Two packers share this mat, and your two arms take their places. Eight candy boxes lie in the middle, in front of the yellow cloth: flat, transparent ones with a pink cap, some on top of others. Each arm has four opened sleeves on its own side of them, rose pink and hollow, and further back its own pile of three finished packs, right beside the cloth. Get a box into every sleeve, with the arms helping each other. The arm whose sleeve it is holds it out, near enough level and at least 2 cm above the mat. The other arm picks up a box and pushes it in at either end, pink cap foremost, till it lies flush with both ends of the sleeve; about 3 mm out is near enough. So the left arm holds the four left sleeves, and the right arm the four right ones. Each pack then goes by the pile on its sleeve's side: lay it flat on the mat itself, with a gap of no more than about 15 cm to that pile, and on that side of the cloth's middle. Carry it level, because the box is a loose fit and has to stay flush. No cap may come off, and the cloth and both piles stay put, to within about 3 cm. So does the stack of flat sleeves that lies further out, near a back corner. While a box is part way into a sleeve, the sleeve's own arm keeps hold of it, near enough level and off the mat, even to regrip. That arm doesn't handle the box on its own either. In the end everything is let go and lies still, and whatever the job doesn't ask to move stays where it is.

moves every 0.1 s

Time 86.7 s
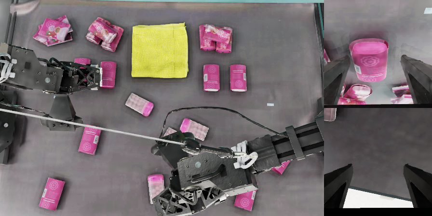C574 R515684249511597477591499542055 L443695331497592538400497499056

R490500502500455500500 L502455479500480498500
R490500502500452500500 L501465466500466498500
R490500502500452500500 L500480457500456498500
R489499500500451500500 L498492453500451499500
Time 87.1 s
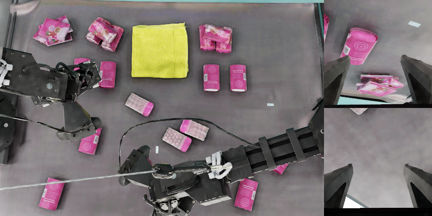C574 R512685250522597487551500586055 L442686320481592535411499454056

R489499500500451500500 L497497452499450500500
R489499501501451500500 L497498452499450500500
R489499501501451500500 L498498452499449500500
R489499500500451500500 L498498452499449500500
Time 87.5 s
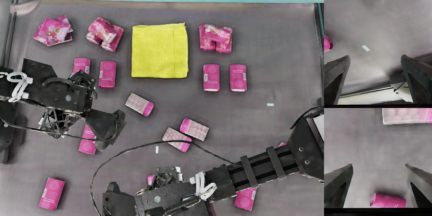C574 R508686250527596502491500600055 L440686305463591517459501409056

R488498501500451501500 L499498451499449499500
R488497501500451501500 L498498451499450499500
R488498501500451501500 L499498450498450499500
R487497500500451501500 L498498451498450499500
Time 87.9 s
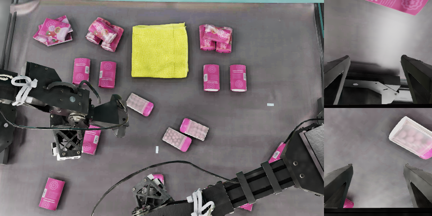C574 R505686251521596517434501575055 L439686289460591493524502403056

R486497500500451502500 L496498451499449498500
R486498500500451502500 L496497451499449498500
R487498500500451501500 L496497451499450498500
R490496501500455501500 L496498453499453498500
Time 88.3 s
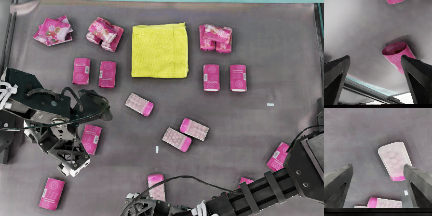C574 R500688251508596525402503522055 L438687274473592472578504438056

R490492500499460502500 L496498457499456498500
R492489501499470503500 L496498467499468498500
R494490500499478502500 L498497476499478498500
R497489500499488502500 L499497486499489498500
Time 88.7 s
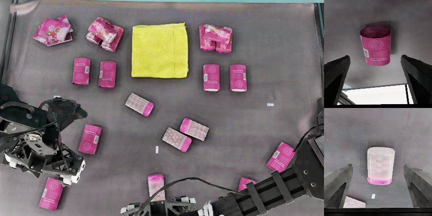C574 R498689252499597526401502487055 L437687264487593465596503473056

R500489500499495502500 L499498493499497499500
R500489500 L499499497
R501489499 L499499497
R501489499 L500498497
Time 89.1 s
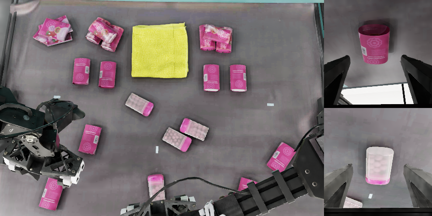C574 R498689252498597526401502485055 L437687264488593465597503475056

R502490499 L500498497
R500492500 L500498497
R499495500 L500499498
R500499500
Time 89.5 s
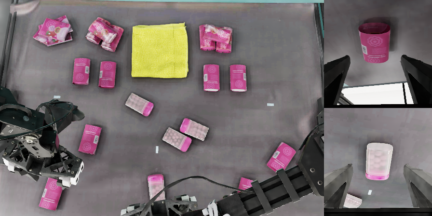C574 R498686252496597525401501484055 L436687263488593464597503474056

hold
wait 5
R499507502500503500500 L499506498
R498515504500506500500 L498513496500499499500
R498528508500506499500 L495525493
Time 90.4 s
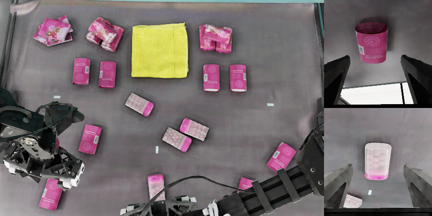C574 R497687251495597525401499486055 L437688262490593464597501475056

R498539511500506498500 L492534491
R499538512500505498500 L492530492
R500532511501503498500 L493523495
R501522507 L494514499
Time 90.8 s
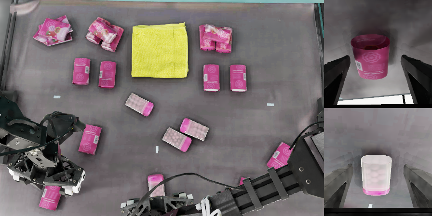C574 R496695253496597524401499489055 L436696259491593464597500475056

R502516505 L495508501
R502513505501502498492 L495505502
R502512504501502498492 L495505501
R502512505501502498494 L495505501
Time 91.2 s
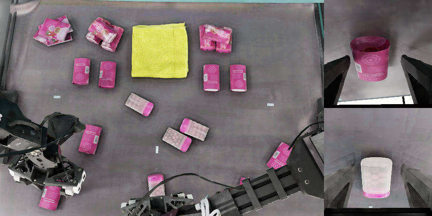C574 R497696254497597524401499489048 L436697259490593464597500476056

R502511504 L495504502
R501508504 L496503501
R500506503 L497502501
R500503502 L499501501
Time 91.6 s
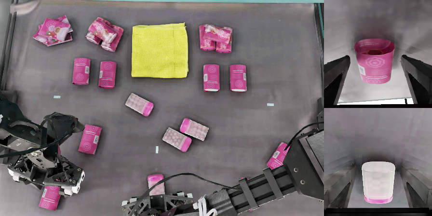C574 R497698254498597525400500490047 L435698259489593464597502475056

R500501501500500500477 L499501501500500501474
R500501501500500500477 L500501500500500500474
R501501501500500500486 L501500500500500500484
R501501500500500500491 L500500500500500500490
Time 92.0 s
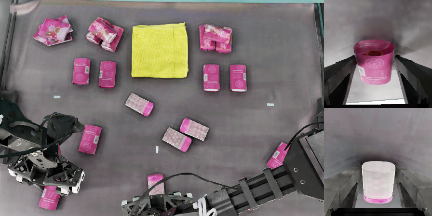C574 R497698255498597525400500490034 L435698259489593464597502475041

R501501500500500499491 L500499500500500500490
R500500499500500500491 L500500500500500500490
R501494500 L500492500
R500486499 L500484500
R503467505500495500490 L509464506500493499490
R503447508499490501490 L519449512500486498490
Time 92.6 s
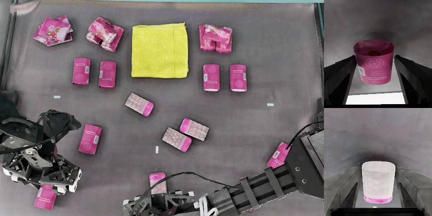C574 R498695256499597526401503487034 L434691260489593464598504479041

R509448523498475502490 L538460528500470498490
R517462537498462502490 L552477542500457498490
R521478545499455503490 L560490550500449498490
R522486548499453504490 L562493551500448497490
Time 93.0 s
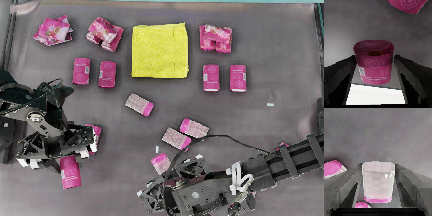C574 R505685269489597521418503443034 L450684273507593464595504530041

R522490546499454503490 L562496551500448498490
R522492543499456503490 L561496552501449498490
R508493536499468503490 L558496551501452498490
R494495530499477502490 L555495548501455497490
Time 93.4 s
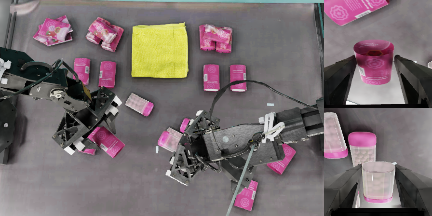C574 R510684284479597511455501411033 L468685290526594476560504580041

R484496519499488501490 L542495536501467497490
R481496511499496501490 L531495526501478497490
R484497504 L518495515501489498490
R491498499 L511494510501495498490
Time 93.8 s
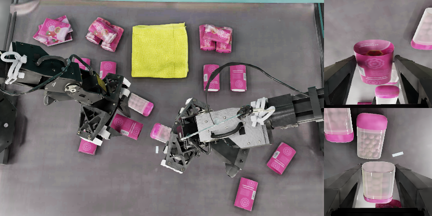C574 R506684288478597509461500408033 L476685297531594484538503592041

R494497498 L508494506501498498490
R495497499 L507493505501498498490
R495497498 L507494505500498498490
R495498499 L506494504
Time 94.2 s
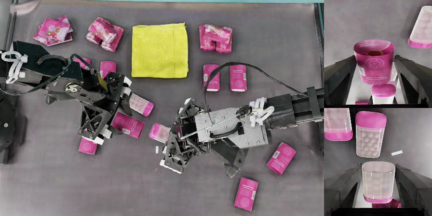C574 R505683288478597509461500408033 L477685297532594485538502593041

R496498499 L504495504
R498498500 L503497502
L502498501
L501498501
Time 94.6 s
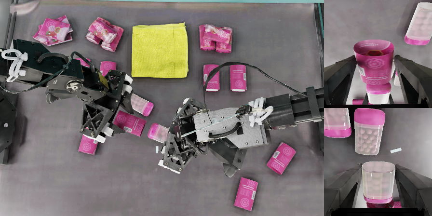C574 R505683288478597509461500408033 L477684298533593485537502593041

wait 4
R496501500500498501490
R493502502
R491502504500498500490
R490500505
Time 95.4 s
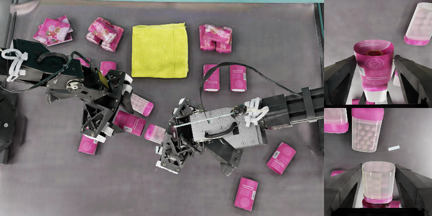C574 R502683288477597509464500407033 L477684298533593485537502593041

R489499506
R489499506
R486499506
R484501507
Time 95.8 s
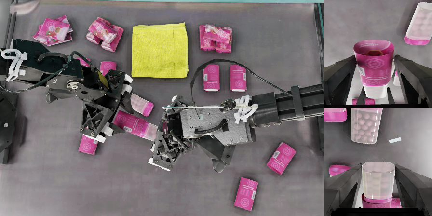C574 R498684290478597509464500407033 L477684298533593485537502593041

R480500509
R478499509
R482499508
R485499506
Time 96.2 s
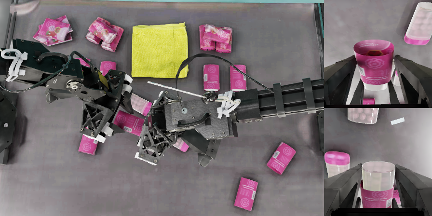C574 R492684292477597509464500407033 L477684298533593485537502593041

R490499504500500501515
R495499503500500501515
R503499497500501501511
R511498493
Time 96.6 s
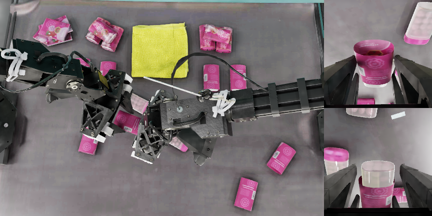C574 R491685293478597509464500407047 L477684298533593485537502593041

R518498489
R523495488
R518494492500501501487
R512493495500501501487
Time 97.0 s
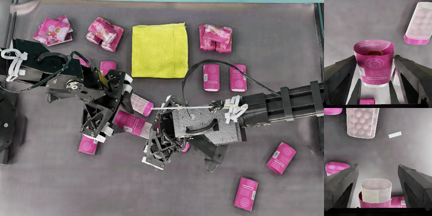C574 R496685290478597509463500407039 L477684298533593485537502593041

R502494501500501501478
R495495506500500501484
R490495507500500501491
R487496507
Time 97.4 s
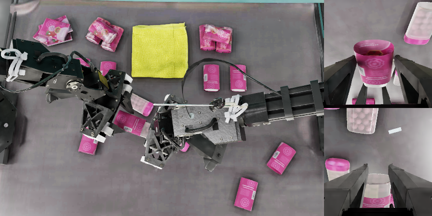C574 R495684291477597509464500407021 L477684298533593485537502593041

R486498507
R485498507
R487499508
R489498507
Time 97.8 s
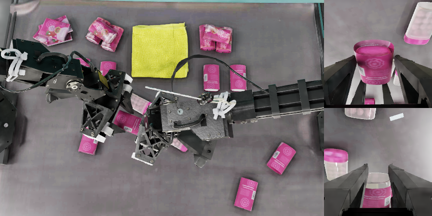C574 R490684293478597509464500407021 L477684298533593485537502593041

R492499506
R493497504
R501498501
R507496499 L502498499
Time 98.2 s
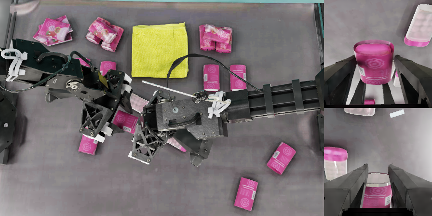C574 R489685293479597509463501407021 L477684298532593485537502593041

R507496499 L502498499
R505494500 L502499499
R502492500
R503493501 L501499498
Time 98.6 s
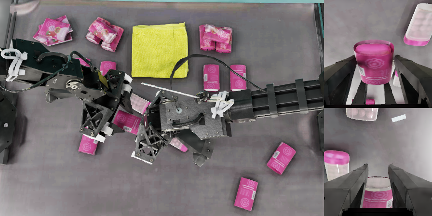C574 R491685293478597509463500407021 L477684298533593485537502593041

R502495500
R500497500
hold
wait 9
R503500499 L494500506500504500490
